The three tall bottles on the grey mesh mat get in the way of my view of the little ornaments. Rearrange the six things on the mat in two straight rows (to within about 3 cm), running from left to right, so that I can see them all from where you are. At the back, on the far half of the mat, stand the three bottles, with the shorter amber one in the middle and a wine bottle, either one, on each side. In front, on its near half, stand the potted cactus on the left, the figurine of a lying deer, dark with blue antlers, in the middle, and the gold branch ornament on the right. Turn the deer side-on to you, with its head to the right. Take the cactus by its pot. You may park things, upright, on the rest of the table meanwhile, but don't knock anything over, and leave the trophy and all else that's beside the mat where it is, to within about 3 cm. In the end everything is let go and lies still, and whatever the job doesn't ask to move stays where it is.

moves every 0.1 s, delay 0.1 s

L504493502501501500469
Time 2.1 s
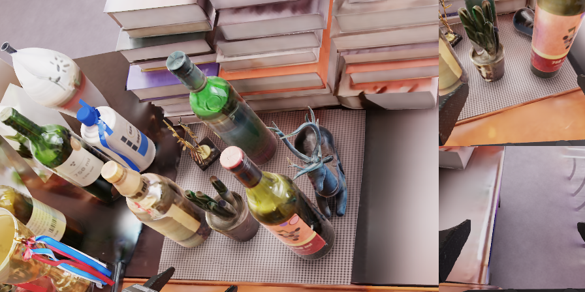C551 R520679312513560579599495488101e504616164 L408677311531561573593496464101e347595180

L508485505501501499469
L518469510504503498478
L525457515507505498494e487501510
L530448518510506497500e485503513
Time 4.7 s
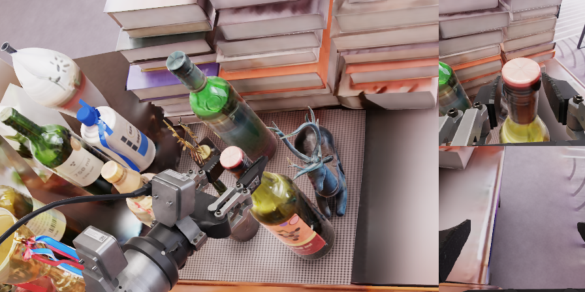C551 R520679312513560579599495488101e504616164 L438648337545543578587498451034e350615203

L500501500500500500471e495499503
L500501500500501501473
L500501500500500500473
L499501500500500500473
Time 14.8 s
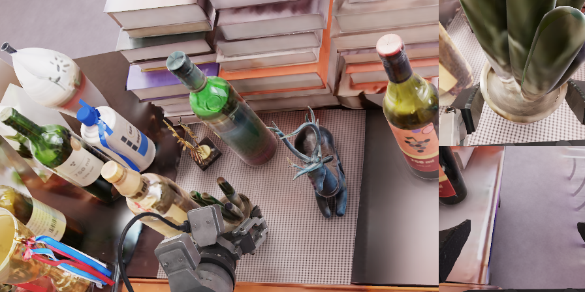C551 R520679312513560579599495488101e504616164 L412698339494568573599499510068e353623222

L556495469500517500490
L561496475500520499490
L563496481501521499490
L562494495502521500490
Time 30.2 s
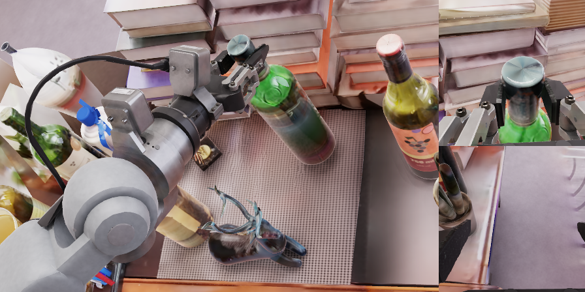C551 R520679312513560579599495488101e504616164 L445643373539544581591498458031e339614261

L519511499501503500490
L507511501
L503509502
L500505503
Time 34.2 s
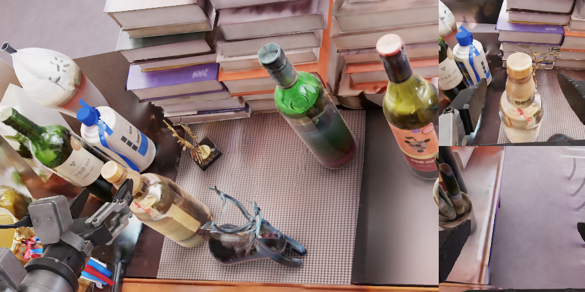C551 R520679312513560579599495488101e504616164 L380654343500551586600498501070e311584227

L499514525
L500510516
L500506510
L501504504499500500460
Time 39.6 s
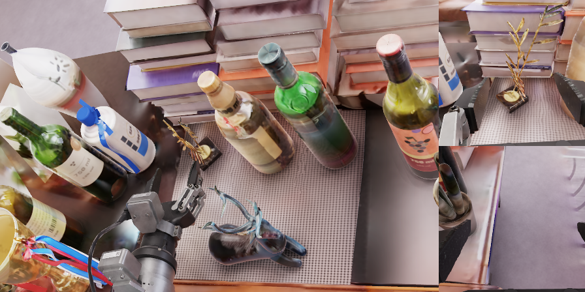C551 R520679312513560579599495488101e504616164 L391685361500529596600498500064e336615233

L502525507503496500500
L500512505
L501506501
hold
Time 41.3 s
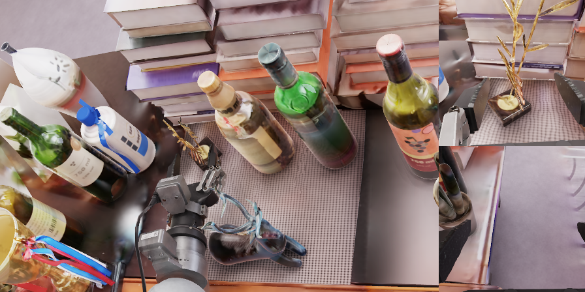C551 R520679312513560579599495488101e504616164 L392696376496524597600498504064e351624242

L496504513e510504504
L496503506499499500460
L497501503499500501460
L499500502500500500460
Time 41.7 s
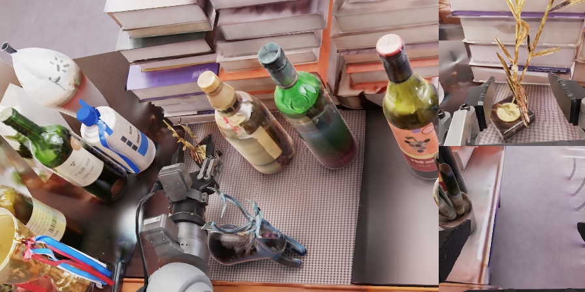C551 R520679312513560579599495488101e504616164 L391697380496525597600498505044e354625245

L499499501500500500465
L499499501500500500477
L499500500500500500486
L499500500500500500486
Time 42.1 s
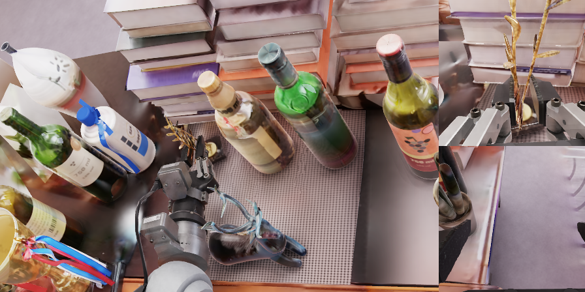C551 R520679312513560579599495488101e504616164 L391697381496525597600498505015e354625245

L499493500500500500486
L499485499
L498468495
L498456491501501499490
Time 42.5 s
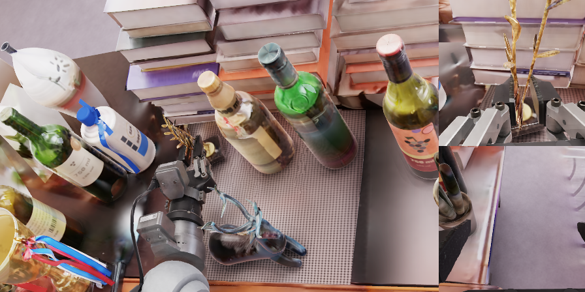C551 R520679312513560579599495488101e504616164 L391695380496526597600499505015e352625244

L502443483501502499490
L504437477501503499490
L514435473502504499490
L519437472502504499490e479482473
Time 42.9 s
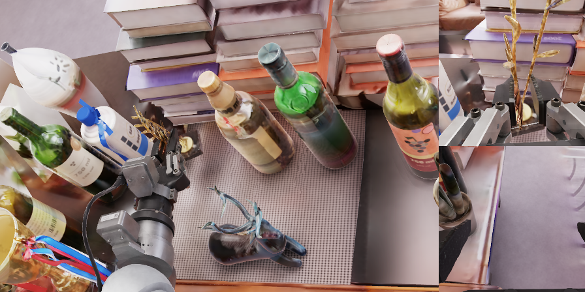C551 R520679312513560579599495488101e504616164 L390676373498526596600499503015e339617236

L531443471501505499490e489488476
L535449472501505499490
L544460476501505499490
L550471478501505499490
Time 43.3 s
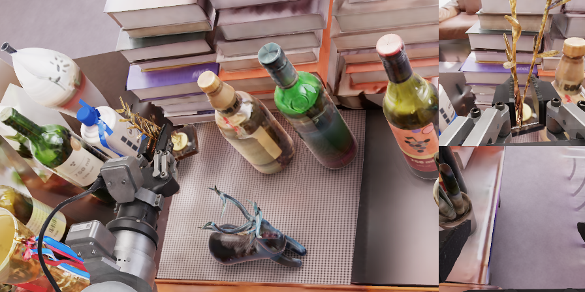C551 R520679312513560579599495488101e504616164 L402653360504526597600499496015e334612228

L557486480501505498490
L560496483501505498490
L560511483500505499490
L559522484500505500490e539521495
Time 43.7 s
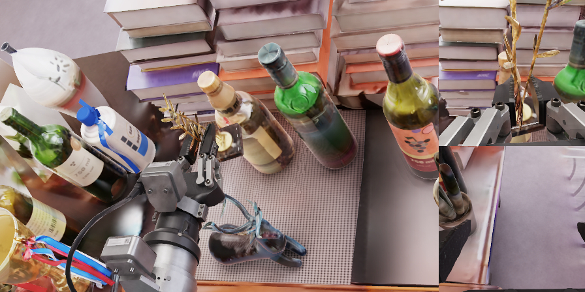C551 R520679312513560579599495488101e504616164 L425649351511525596599498489015e342618226

L550534482500504500490e536517493
L541540480499503499490
L527548478499503501490
L518550476500503501490
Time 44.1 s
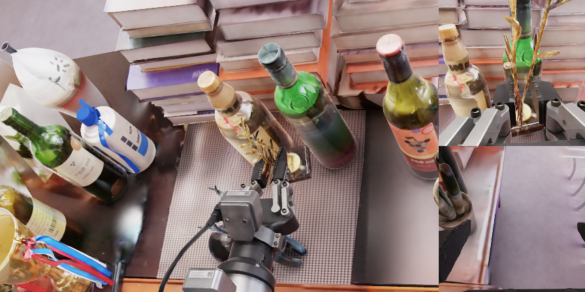C551 R520679312513560579599495488101e504616164 L442660344516525595599498484015e354624224

L505558473
L499561470499503501490
L495556474499503501490
L493547481
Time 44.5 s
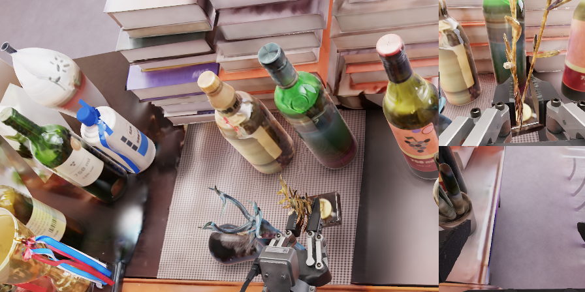C551 R520679312513560579599495488101e504616164 L445683333520524595598497480015e358625222

L497532490
L500522497
L502512501e502503511
L502508501e500502512
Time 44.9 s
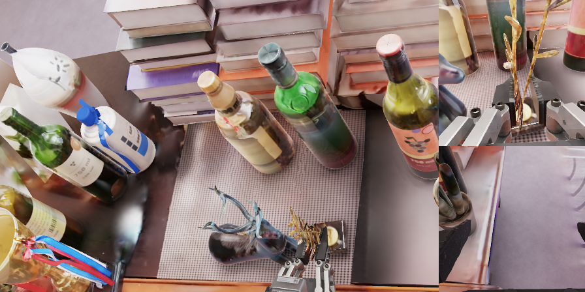C551 R520679312513560579599495488101e504616164 L443696329520525595598498479015e361626222

L501503500500501500526
L499501498500500501526
L499500498500500501521
L500500498500500500506
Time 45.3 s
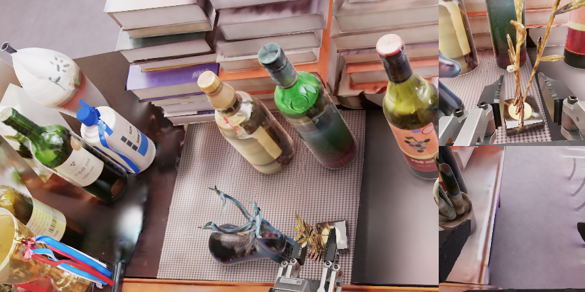C551 R520679312513560579599495488101e504616164 L444697329521525595598498479036e361627225

hold
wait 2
L499498490
L497495481
L494493468
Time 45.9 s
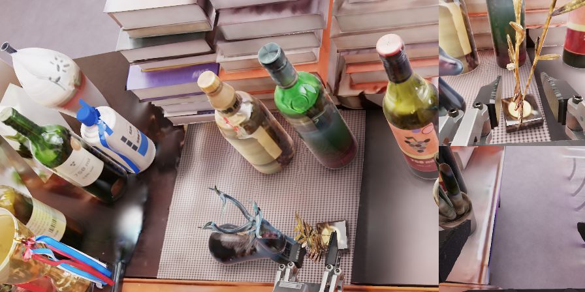C551 R520679312513560579599495488101e504616164 L443697326520525595598498479039e360626223

L492490461
L485489469499501500500
L478487482499502500500
L460479499499503500531
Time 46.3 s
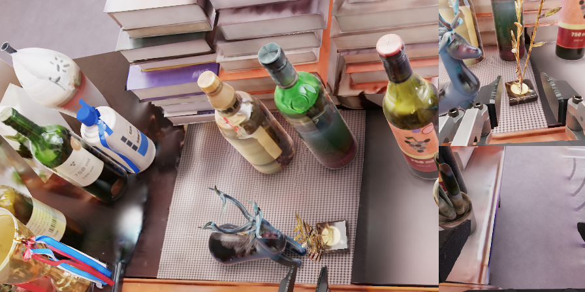C551 R520679312513560579599495488101e504616164 L438693314522525594598498478039e351621217

L449473507498504501531
L448465511499505502521
L456461510499507501505
L473462502498508500500
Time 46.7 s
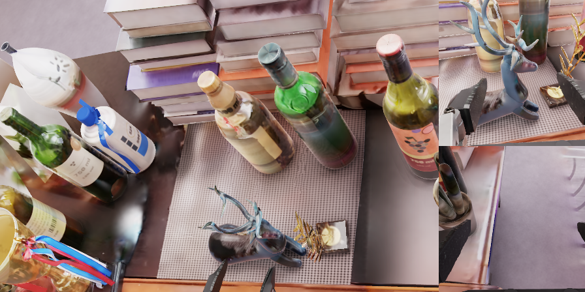C551 R520679312513560579599495488101e504616164 L419683316527529592596499472069e331607220

L488462497498508501500e465460507
L511461492497510501500e475469506
L522460494497511501500
L539459505497512501500
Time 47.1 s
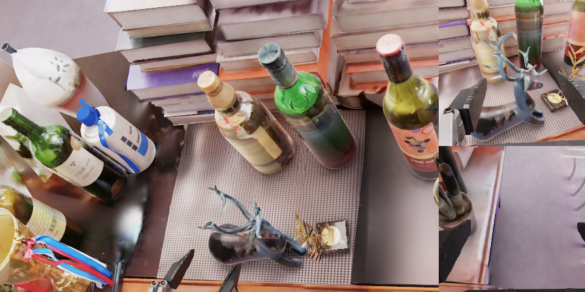C551 R520679312513560579599495488101e504616164 L416668314538534586591500459069e316593225

L550461516497513501500
L556461529498512500500
L556466535499511500500
L557468540500509499500
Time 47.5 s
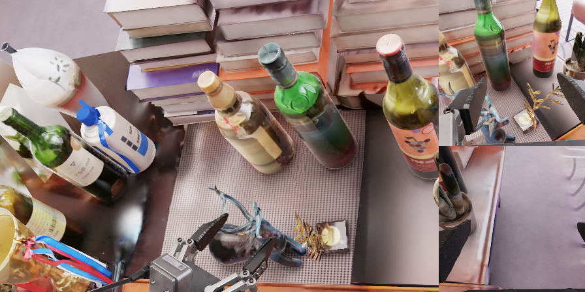C551 R520679312513560579599495488101e504616164 L436657319552541575582500443069e317594234

L555472543500508499500e534542525
L555474544500508499500e540542529
L552477546500506500500
L549479544500505500500
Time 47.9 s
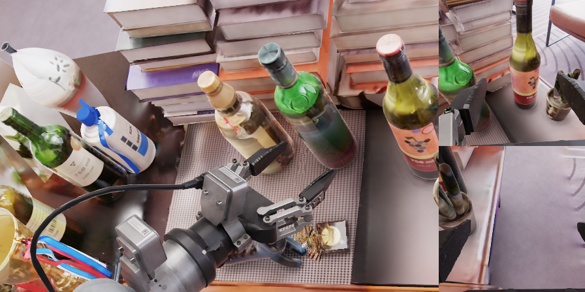C551 R520679312513560579599495488101e504616164 L460648334561543567574499433069e330610244

L547481540500505499500
L533487531500503500500
L522491522
L511497510e507500516
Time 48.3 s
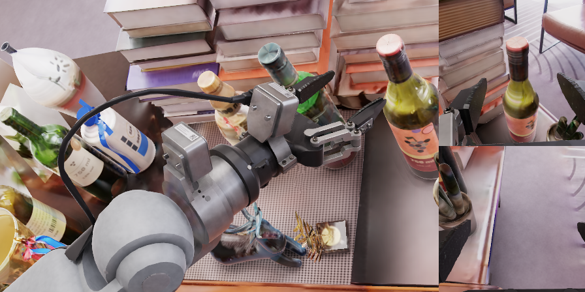C551 R520679312513560579599495488101e504616164 L476641347565543563570498429069e345619258

L504499503e499497510
hold
hold
hold
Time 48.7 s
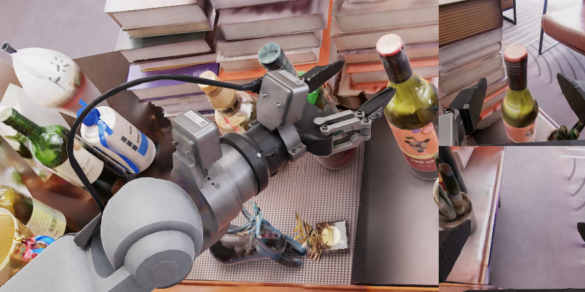C551 R520679312513560579599495488101e504616164 L478640349565543563570498429069e347619262

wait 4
L504503505
L508506509
L516510515
L520513520e518502520
L520513520e517501522
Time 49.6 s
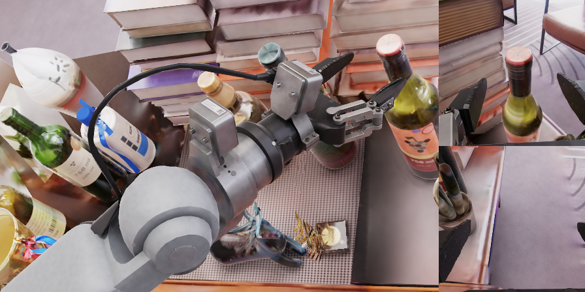C551 R520679312513560579599495488101e504616164 L482644353565543563570498429069e351620265

L518512519
L513508512
L508505507
L505502503500501500460
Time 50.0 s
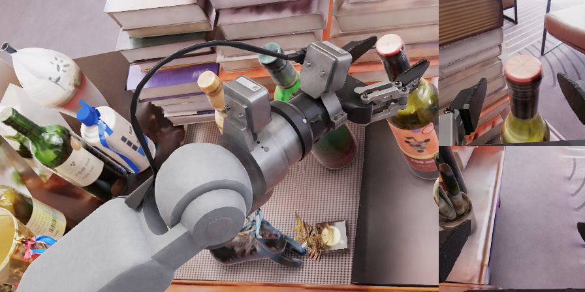C551 R520679312513560579599495488101e504616164 L488648360564543563570498429069e357620271

L504500501500501500460
L502499500501500499460
L502499499500500499460e498497505
L502501498500500500472e498497505
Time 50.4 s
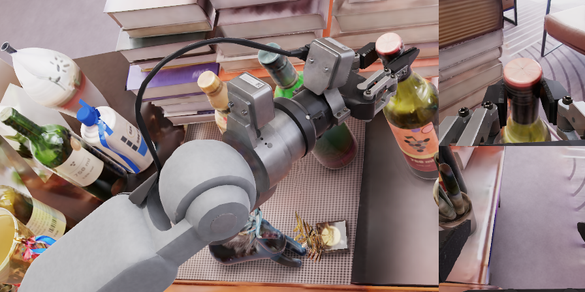C551 R520679312513560579599495488101e504616164 L489648361565543563570498429028e358620272

L501501499500501501473
L500501499500500500473
L499501500500500500473
hold
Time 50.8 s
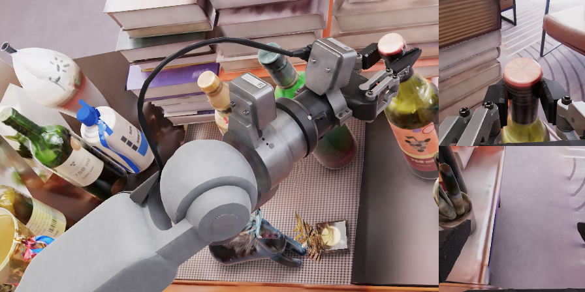C551 R520679312513560579599495488101e504616164 L490648360565543563570498428027e357620273

hold
L499493500
L499486499
L491473493500499500490
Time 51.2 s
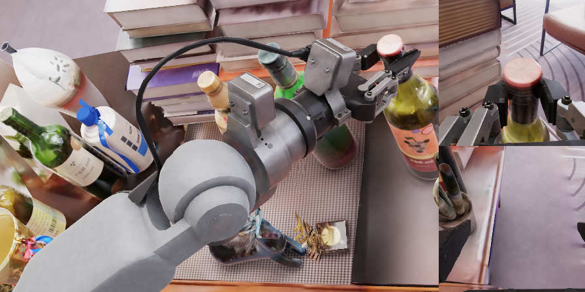C551 R520679312513560579599495488101e504616164 L489648360565544562570498428027e356619272

L485460489501498498490
L477446483503497497490
L469441477502496497490e467485494
L462440476502496497490e461478496
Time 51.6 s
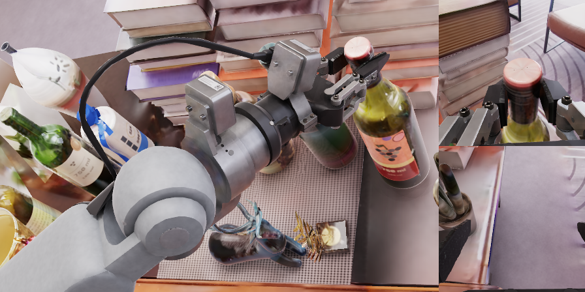C551 R520679312513560579599495488101e504616164 L479637354561546564573498432027e349617269

L460439477503496498490
L456441485503495498490
L452443492503494497490e460468493
L445449505503492498490e455458497
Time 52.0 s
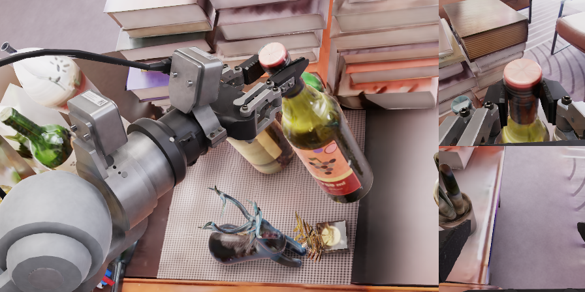C551 R520679312513560579599495488101e504616164 L460618346556546569578498437027e334608266

L444454512503492499490
L442461521504491498490
L440468525504490498490e458440487
L437481523503489500490e460430485
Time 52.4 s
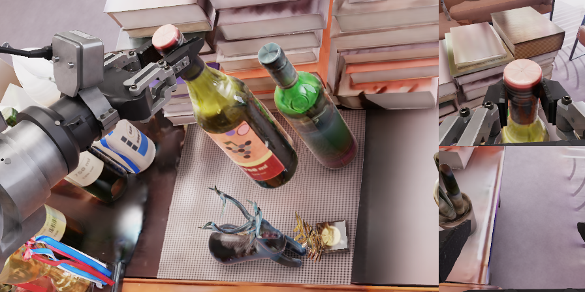C551 R520679312513560579599495488101e504616164 L436605353548545575585497448027e317588262

L436489520503489501490
L438502516501489500490
L437512515501487501490
L447524515501487501490e496453506
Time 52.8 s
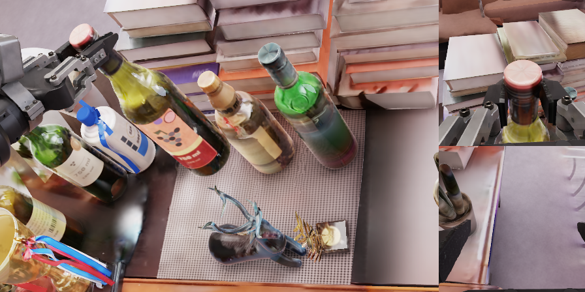C551 R520679312513560579599495488101e504616164 L410604361534543583593497464027e304560257

L459532516501489502490e500535484
L467540525500487499490
L472543534501486498490
L482544540502487497490
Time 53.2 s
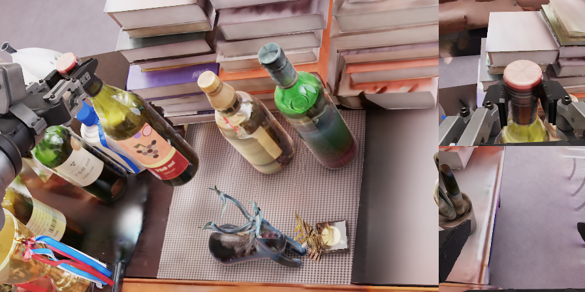C551 R520679312513560579599495488101e504616164 L392621369517545588598500481027e305566254

L485546542502489499490
L490542536502491499490
L493536529502494499490e527540505
L497524517502497499490
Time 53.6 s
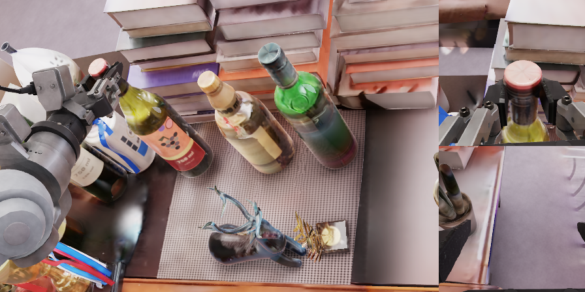C551 R520679312513560579599495488101e504616164 L387641383505544590600499495027e316592253

L498514509
L501505506
L501506503
L501505499500500499538
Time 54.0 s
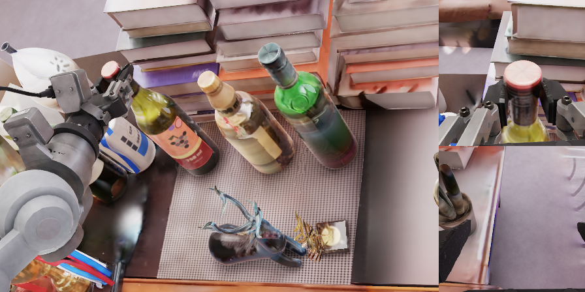C551 R520679312513560579599495488101e504616164 L386647387503542591600499497027e320598254

L502504497499500499538
L502502497499500499533
L502499499500500499514
L502498500
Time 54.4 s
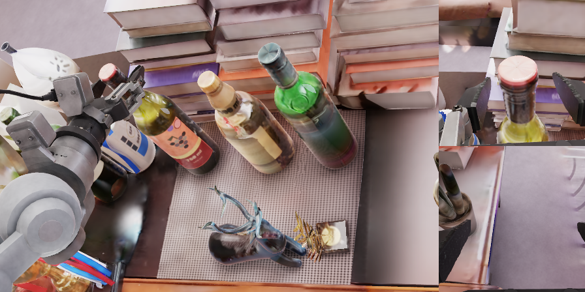C551 R520679312513560579599495488101e504616164 L386649386503543590600499497062e320599253

L502498501
L502498501
L502498501
L502498501
L501498501
hold
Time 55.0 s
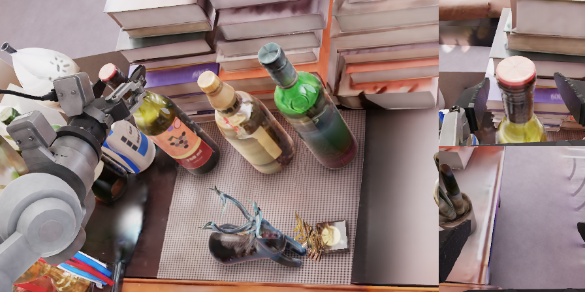C551 R520679312513560579599495488101e504616164 L386648386504543590600498497064e320598253

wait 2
L500496491
L500492482
L503490472499501501500
L507489466
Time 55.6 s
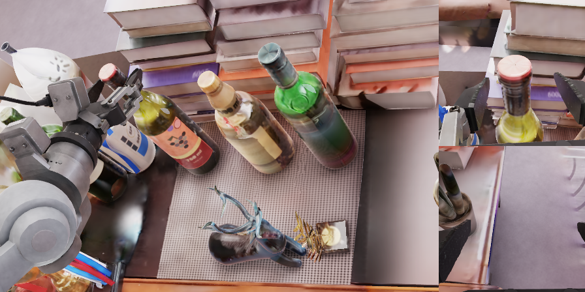C551 R520679312513560579599495488101e504616164 L387646381504543590600498497064e318597251

L525494464497505501524
L541501465495509502524
L554504467494512503516
L562507468493513503500e515521500
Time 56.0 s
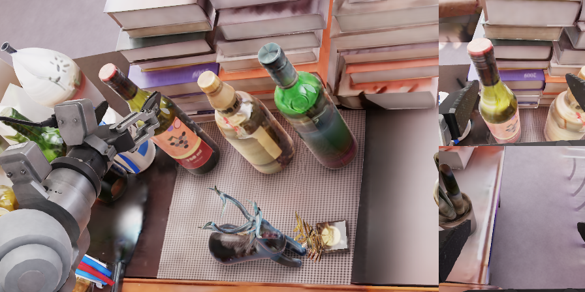C551 R520679312513560579599495488101e504616164 L398644367510548587599500488085e317595249

L565506470494514502500e519525502
L565506471494514501500
L564507472495514502500
L565507472495514502500
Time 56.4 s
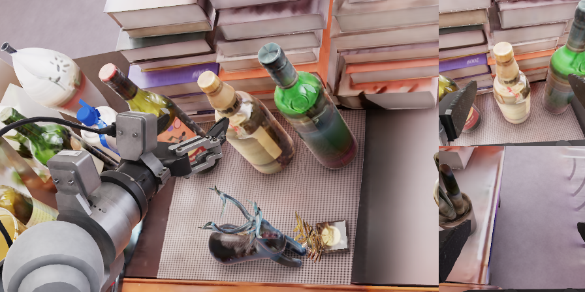C551 R520679312513560579599495488101e504616164 L423648354525556579595502469087e324603250

L564511471495513501500
L563510472496513501500
L561518470496513502500e525515524
L560521471496512501500e525512527
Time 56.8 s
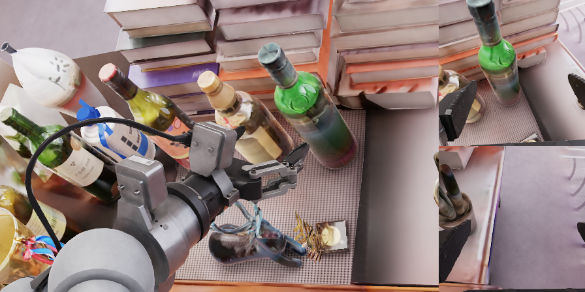C551 R520679312513560579599495488101e504616164 L449652341538562569587501451087e335613256

L556532473496512502500
L552539475497512502500
L542552480497511502500
L535560484497509502500e519505517
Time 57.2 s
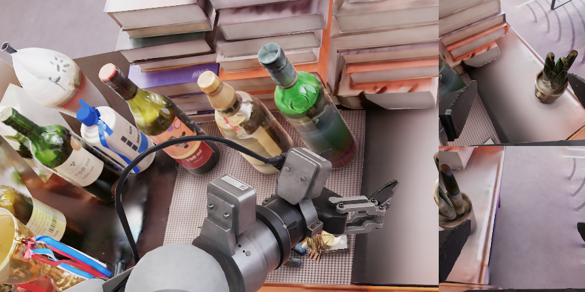C551 R520679312513560579599495488101e504616164 L472664330549565559577499437087e346618263

L525564490498507502500e518504516
L521561492499506502500
L512548496499504503500
L509533497499502502500
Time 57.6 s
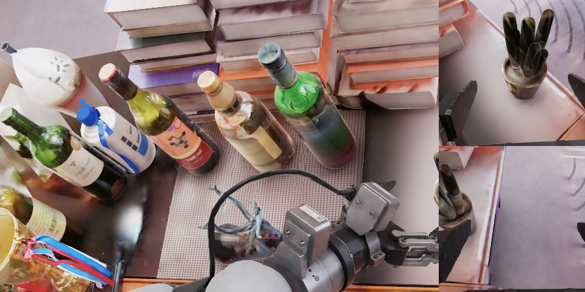C551 R520679312513560579599495488101e504616164 L484686325554567552571498429087e354620268

L503516501
L499508499
L498503500
L499502500
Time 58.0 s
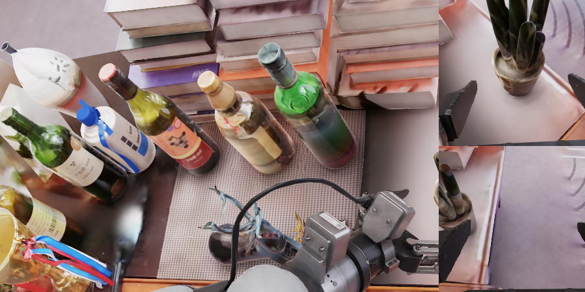C551 R520679312513560579599495488101e504616164 L486691325554567551570498429087e357621268

L499502500
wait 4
L503505503
L507509507500501500500
L512516513
